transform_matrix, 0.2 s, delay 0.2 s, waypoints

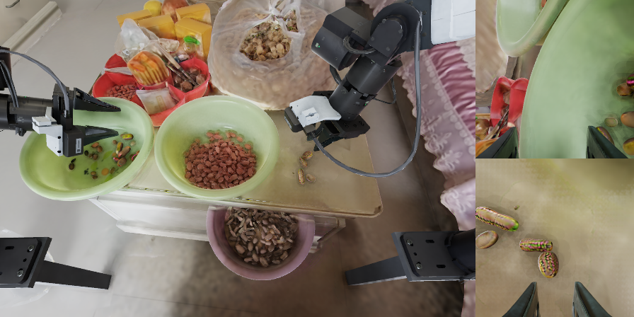R 215 -191 49, -9 25 -96, 94 34 0, 25. L 243 221 84, 29 -83 -48, -53 28 -80, 48. Camera -68 -20 437, 53 -2 -85, -2 -100 1
right matrix: -0.328 0.940 -0.089 0.215 0.907 0.340 0.249 -0.191 0.264 0.001 -0.965 0.049; gripper: 0.025
left matrix: -0.794 -0.534 0.292 0.243 -0.491 0.278 -0.826 0.221 0.360 -0.799 -0.483 0.084; gripper: 0.048

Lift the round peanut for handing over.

right matrix: -0.322 0.940 -0.111 0.211 0.909 0.340 0.242 -0.192 0.265 -0.023 -0.964 0.049
left matrix: -0.823 -0.478 0.305 0.244 -0.442 0.203 -0.874 0.221 0.356 -0.854 -0.378 0.101
